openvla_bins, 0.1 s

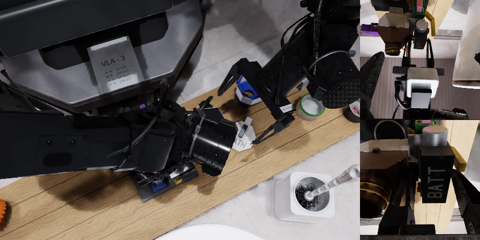R -17 71 638, 2 38 93, 46 82 -34, 38. L 105 -11 593, -51 58 63, 53 79 -30, 101. Camera 912, 0 -35 -94

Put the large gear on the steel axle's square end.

128 127 125 128 127 128 99 128 128 128 128 128 128 255
